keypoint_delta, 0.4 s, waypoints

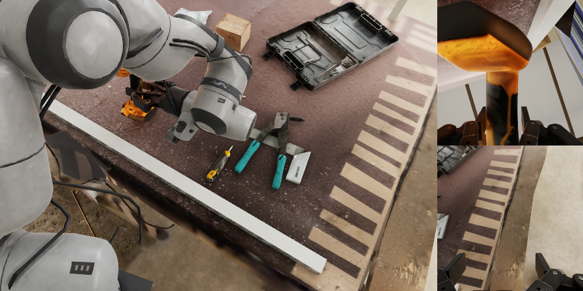R 552 459 190, 17 87 46, 94 -1 -33, 88. L -179 708 592, -88 18 45, -48 -30 -83, 46. Camera 854, 6 86 51, 100 -7 0

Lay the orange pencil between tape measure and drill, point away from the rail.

L500503501495497489507505510
